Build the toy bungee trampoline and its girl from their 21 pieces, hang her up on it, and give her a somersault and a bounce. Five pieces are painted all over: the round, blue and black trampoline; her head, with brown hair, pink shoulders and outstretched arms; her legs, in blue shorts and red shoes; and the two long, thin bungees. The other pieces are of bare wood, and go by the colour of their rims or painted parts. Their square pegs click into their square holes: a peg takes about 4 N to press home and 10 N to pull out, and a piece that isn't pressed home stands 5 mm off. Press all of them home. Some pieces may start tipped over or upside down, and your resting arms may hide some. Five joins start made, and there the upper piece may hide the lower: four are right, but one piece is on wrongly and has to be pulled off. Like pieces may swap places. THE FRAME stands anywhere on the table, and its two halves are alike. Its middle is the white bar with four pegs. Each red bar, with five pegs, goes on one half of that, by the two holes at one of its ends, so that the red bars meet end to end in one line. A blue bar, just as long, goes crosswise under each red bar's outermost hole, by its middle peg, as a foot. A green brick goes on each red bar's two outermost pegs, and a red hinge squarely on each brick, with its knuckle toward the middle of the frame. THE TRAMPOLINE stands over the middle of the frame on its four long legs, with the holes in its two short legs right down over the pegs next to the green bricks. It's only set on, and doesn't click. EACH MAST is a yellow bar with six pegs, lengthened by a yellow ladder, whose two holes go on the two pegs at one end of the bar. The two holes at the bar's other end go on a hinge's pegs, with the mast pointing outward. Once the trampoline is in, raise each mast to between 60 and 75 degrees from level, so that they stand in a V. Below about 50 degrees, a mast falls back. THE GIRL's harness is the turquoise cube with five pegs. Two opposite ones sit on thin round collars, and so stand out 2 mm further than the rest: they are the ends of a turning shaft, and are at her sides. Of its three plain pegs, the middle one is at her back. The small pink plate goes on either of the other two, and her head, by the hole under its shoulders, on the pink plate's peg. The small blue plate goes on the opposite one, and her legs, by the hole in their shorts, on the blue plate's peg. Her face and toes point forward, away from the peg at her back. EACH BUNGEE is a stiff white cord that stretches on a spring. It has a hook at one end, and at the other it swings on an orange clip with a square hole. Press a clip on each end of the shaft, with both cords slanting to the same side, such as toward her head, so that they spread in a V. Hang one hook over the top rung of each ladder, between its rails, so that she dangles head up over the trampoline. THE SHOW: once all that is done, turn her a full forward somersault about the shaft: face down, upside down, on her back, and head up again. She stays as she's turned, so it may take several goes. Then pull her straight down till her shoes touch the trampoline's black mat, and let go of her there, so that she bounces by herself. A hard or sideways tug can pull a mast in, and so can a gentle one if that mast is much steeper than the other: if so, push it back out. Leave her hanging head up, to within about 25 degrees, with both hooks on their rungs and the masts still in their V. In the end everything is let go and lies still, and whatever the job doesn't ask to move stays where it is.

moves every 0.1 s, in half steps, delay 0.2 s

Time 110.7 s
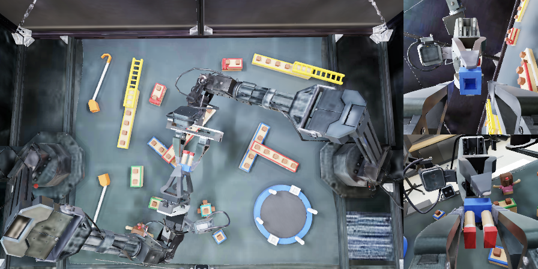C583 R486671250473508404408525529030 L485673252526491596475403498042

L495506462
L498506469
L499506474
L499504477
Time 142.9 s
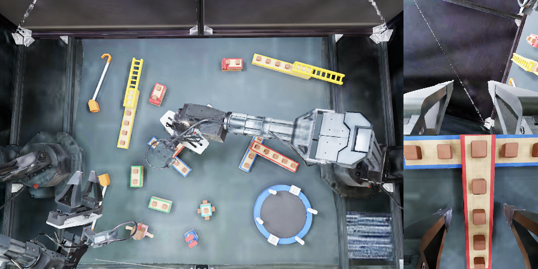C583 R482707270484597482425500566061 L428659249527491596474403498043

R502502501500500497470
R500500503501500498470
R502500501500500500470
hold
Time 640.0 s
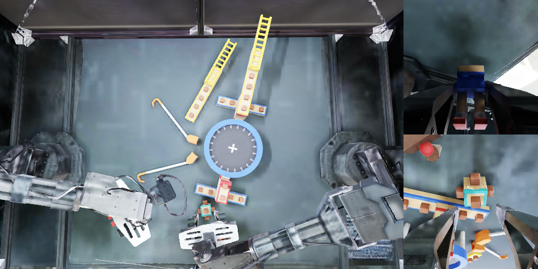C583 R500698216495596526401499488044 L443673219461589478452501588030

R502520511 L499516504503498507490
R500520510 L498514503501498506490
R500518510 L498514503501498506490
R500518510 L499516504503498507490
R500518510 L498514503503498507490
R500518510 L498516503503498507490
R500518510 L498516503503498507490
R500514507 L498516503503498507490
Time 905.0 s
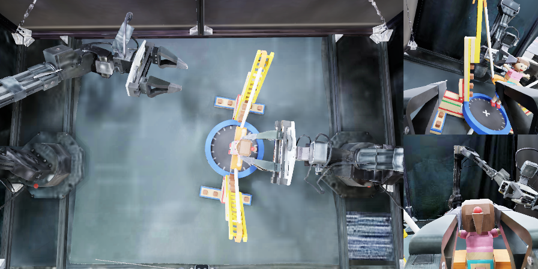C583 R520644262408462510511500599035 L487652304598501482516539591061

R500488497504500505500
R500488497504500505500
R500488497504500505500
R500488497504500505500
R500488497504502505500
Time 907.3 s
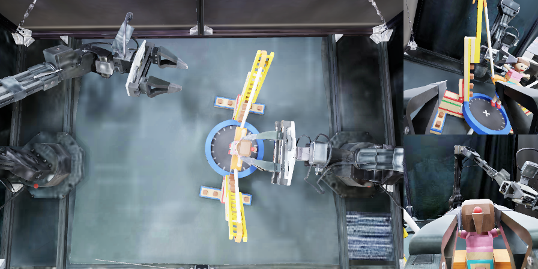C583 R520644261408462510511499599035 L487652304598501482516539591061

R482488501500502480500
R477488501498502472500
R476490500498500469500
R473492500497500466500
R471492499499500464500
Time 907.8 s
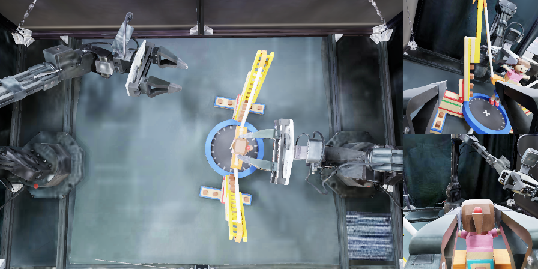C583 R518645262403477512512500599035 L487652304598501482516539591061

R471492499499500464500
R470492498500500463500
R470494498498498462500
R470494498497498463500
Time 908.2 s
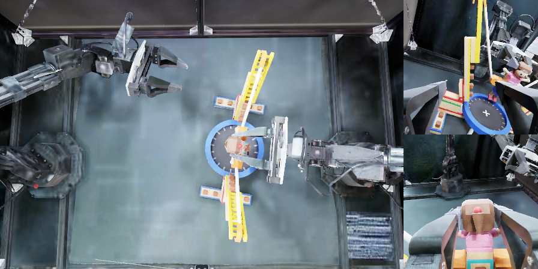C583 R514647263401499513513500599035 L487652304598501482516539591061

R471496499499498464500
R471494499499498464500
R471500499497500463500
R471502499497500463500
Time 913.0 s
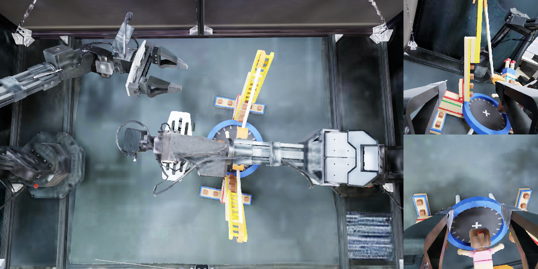C583 R484667265497599510515491598056 L487652304598501482516539591061

R445388484508492557500
R452388485509492556500
R455386484508492553500
R461382482507492555500
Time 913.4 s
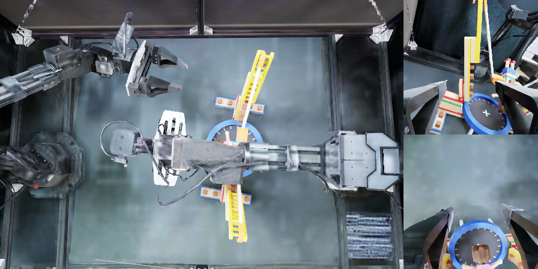C583 R474655264469594514516490598056 L487652304598501482516539591061

R469378482507492555500
R474374481507490555500
R480374480507490555500
R488372479506490554500
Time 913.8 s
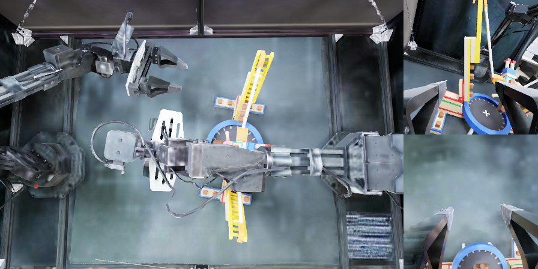C583 R467641263445582517516490598056 L487652304598501482516539591061

R494370478506488554500
R502370477506488554500
R508372476507488555500
R518374476507488555500
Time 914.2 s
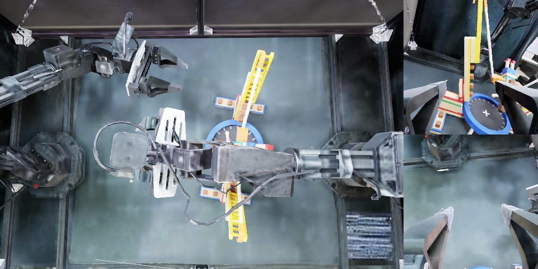C583 R465626262425564516514491599056 L487652304598501482516539591061

R524376473506488554500
R533382472506488554500
R539386474506488554500
R547392470504486552500
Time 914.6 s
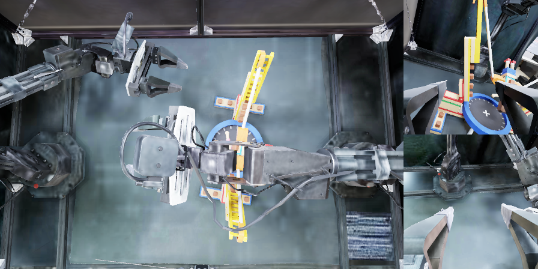C583 R467610260410542514512492599056 L487652304598501482516539591061

R553400472505488551500
R563410471505488551500
R569418473507486552500
R579436473507486552500
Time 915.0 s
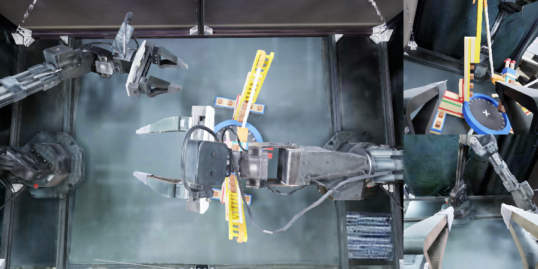C583 R474597257402516509508492599056 L487652304598501482516539591061

R585448475505486551500
R589470483502490548500
R589488490499494546500
R570494496499496536500
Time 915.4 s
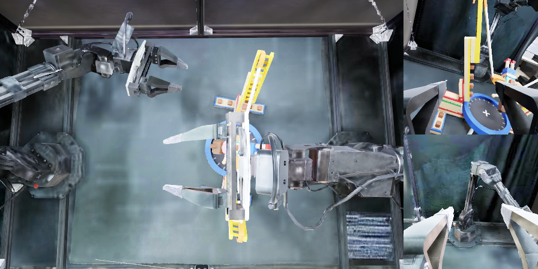C583 R487590252401489500501491600056 L487652304598501482516539591061

R563508499500496530500
R563524501502498528500
R563528501500498527500
R544514500500498520500
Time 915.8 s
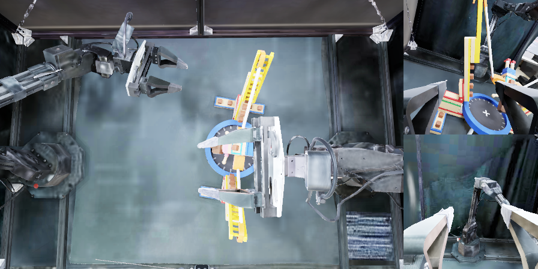C583 R499593251404471497500492600056 L487652304598501482516539591061

R533514502501500516500
R526518504501500513500
R526518504499502512500
R522512504500502510500
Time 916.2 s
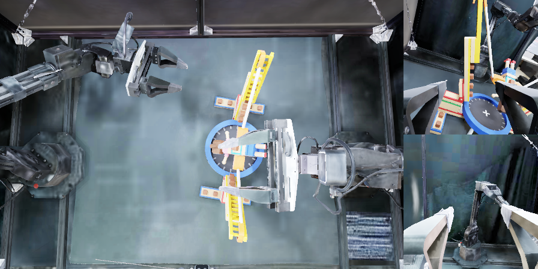C583 R505598251407464496499492600056 L487652304598501482516539591061

R519506504501502508500
R515506503501500508500
R515502503501500508500
R513502502501502508500
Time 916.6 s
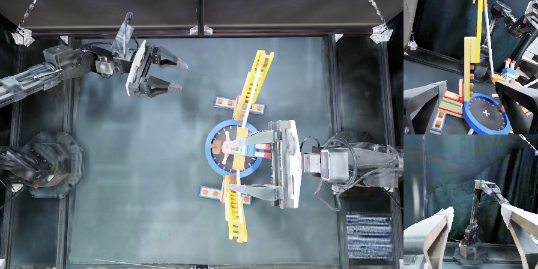C583 R509604252408460497499493600056 L487652304598501482516539591061

R512502501500502507500
R512502501500500507500
R510498500503500507500
R506492499503500507500
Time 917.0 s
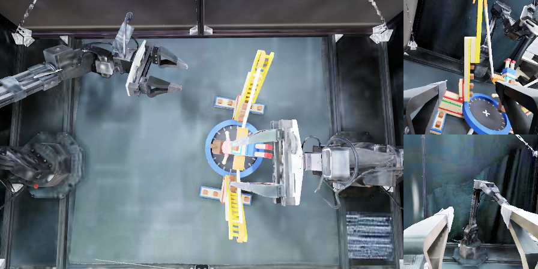C583 R511606252409459497500494600056 L487652304598501482516539591061

R504490501
R503490500
R502492501
R502492501
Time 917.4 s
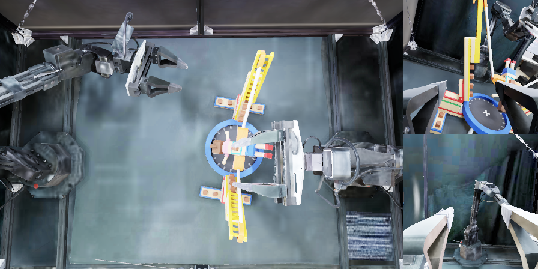C583 R511606252409458496499493600056 L487652304598501482516539591061

R503492500
R502492501
R502490501
R502490501
R502490501
R502490501
R502490501
R502490501
R501490498
R501492498
R500496500
R500496500
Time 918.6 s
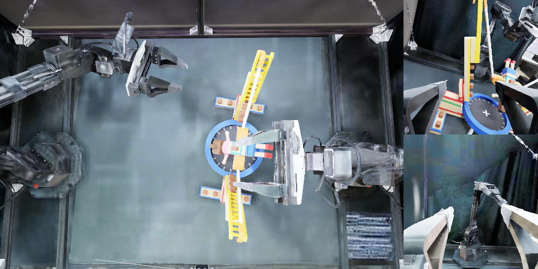C583 R512606252410457496499493600056 L487652304598501482516539591061

hold
R500494500
hold
R500496497
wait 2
R498496499
R512524504499502502500
R525550510498504503500
R529570514498504503500
R522552511
R521554512498506499500
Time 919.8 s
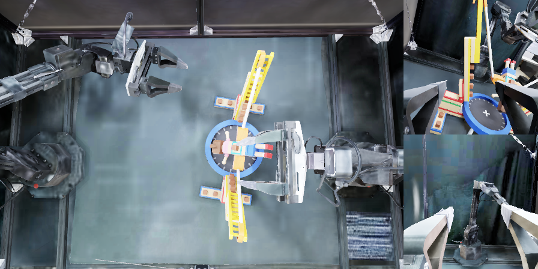C583 R514611253411455498500495600056 L487652304598501482516539591061

R524566515498506499500
R527578514498506499500
R528580516497508498500
R527582517498508496500
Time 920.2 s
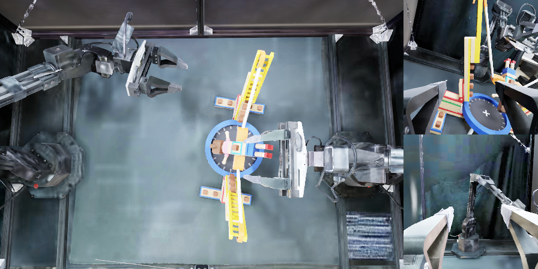C583 R519621255411455500502497600056 L487652304598501482516539591061

R527582517497508493500
R525582516499508492500
R524578515499508492500
R521568512500506493500
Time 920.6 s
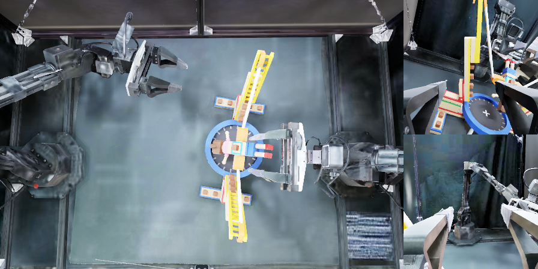C583 R523635258410457505506499600056 L487652304598501482516539591061

R517556510500506493500
R513534507501504496500
R506532505502504494500
R503530502502502494500
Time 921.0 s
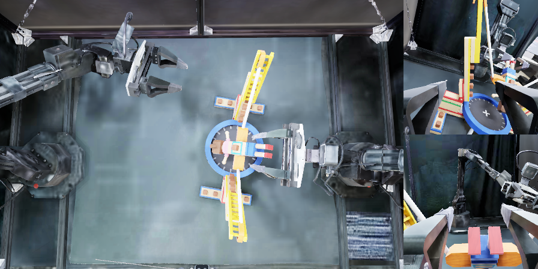C583 R526645260408461508509500600056 L487652304598501482516539591061

R502532504502502494500
R503528502
R503524502501502496500
R503522502
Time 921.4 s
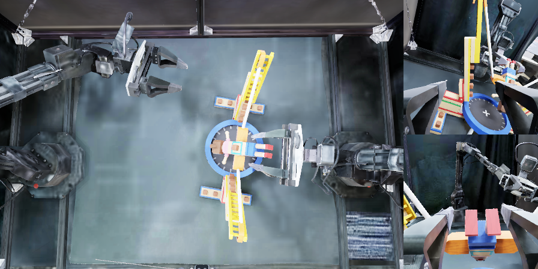C583 R526649260408463509510500600056 L487652304598501482516539591061

R503522502501502496500
R504522501
R504516501
R504510501
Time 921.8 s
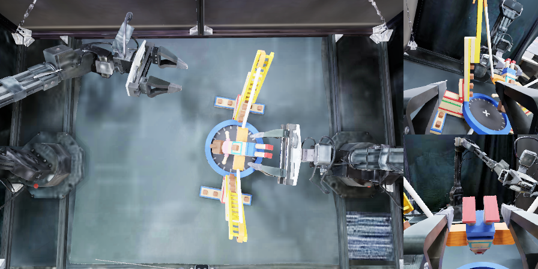C583 R526653261407464510511500599056 L487652304598501482516539591061

R504508501
R504506498
R504506498
R504504501
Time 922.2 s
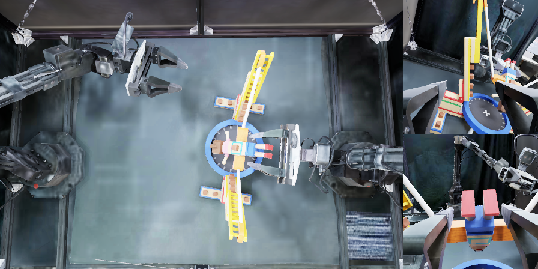C583 R526654261407465510511500599056 L487652304598501482516539591061

R504506498
R504506498
R506504499
R504504498
R506504499
R504504498
R506504499
R504504498
R506504499
R506504499
R506504499
R504502498
R504502498
R503502500
R504502498
R503502500
R503502500
R503502500
R503502500
R503502500
R504504498
R506506499502502497500
R504502498
R504502498
R502500497
R502498497
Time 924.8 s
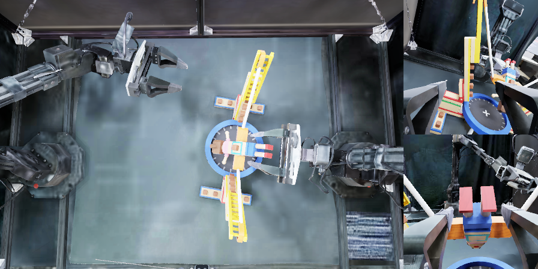C583 R526655261407466511512499599056 L487652304598501482516539591061

R502498497
R501500496
R502498494
R502498497
R502498494
R502498494
R502498494
R502498494
R502498494
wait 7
R500500500500500500495
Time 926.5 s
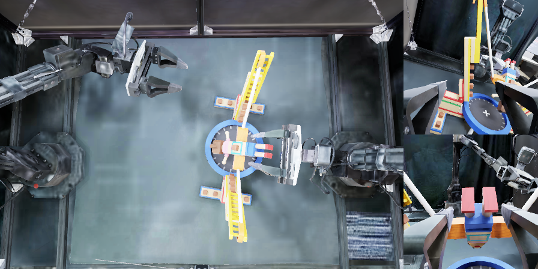C583 R527655261407466511512499599056 L487652304598501482516539591061

R500500500500500500495
R500500500500500500494
R500500500500500500494
R500500500500500500494
R500500500500500500494
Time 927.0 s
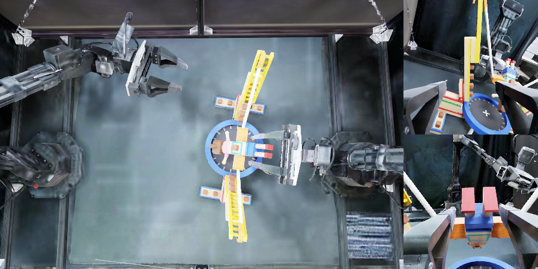C583 R527655261407466511512499599050 L487652304598501482516539591061

R500500500500500500494
R500500500500500500494
R500500500500500500494
R500500500500500500494
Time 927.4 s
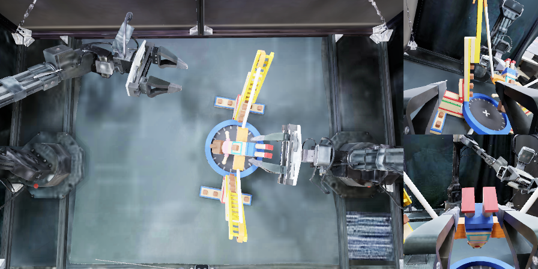C583 R527655261407466511512499599041 L487652304598501482516539591061

R500500500500500500494
R500500500500500500494
R500500500500500500494
R500500500500500500494
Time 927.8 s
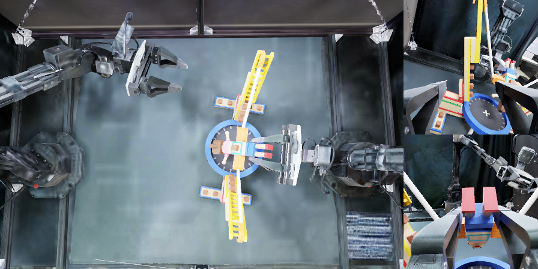C583 R527655261407466511512499599032 L487652304598501482516539591061

R500500500500500500495
R500500500500500500495
R500500500500500500507
hold
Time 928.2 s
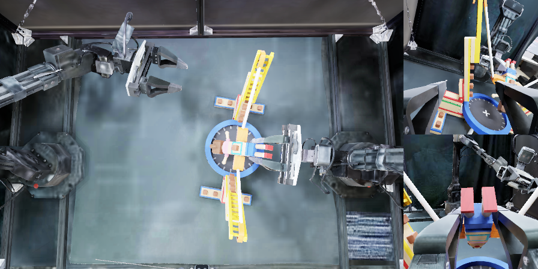C583 R527655261407466511512499599030 L487652304598501482516539591061

hold
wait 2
R497498500497500490500
R494498501497500480500
R492496501496500472500
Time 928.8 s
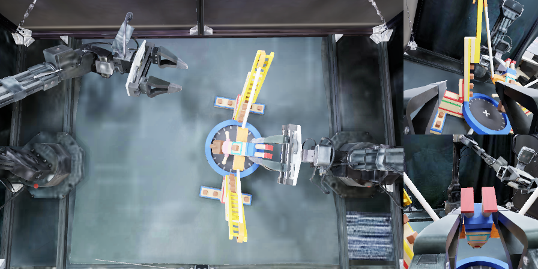C583 R527654261406466511512499599030 L487652304598501482516539591061

R492498501495500469500
R492498501495500469500
R487496501497500470500
R483492503497500470500
